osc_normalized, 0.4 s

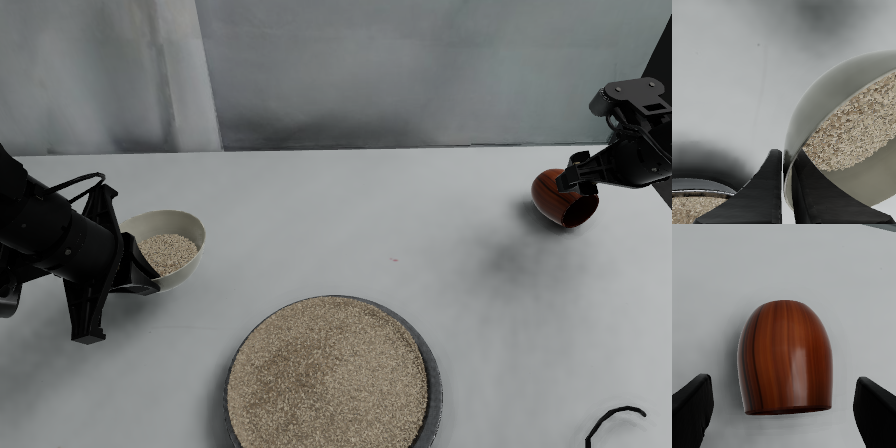R 517 -358 102, 60 17 -78, 25 -97 -1, 78. L 332 209 108, 32 -28 -90, 94 17 29, 5. Camera 12 -18 494, 73 2 -69, 1 -100 -2

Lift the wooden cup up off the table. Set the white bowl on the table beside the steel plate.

[0.000, 0.000, 0.000, 0.000, 0.000, 0.000, -1.00, 0.000, 0.000, 0.000, 0.000, 0.000, 0.000, 1.00]
